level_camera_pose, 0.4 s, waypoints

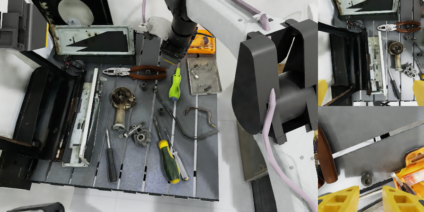R 19 512 434, -15 96 22, 43 -14 89, 23. L -244 245 251, 6 89 46, 99 -2 -11, 94. Camera 555, -4 89 46, 100 5 0
R505628358485596522543486589023 L439561313506589546599498489094

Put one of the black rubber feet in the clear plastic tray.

R505634357485597521543487589024
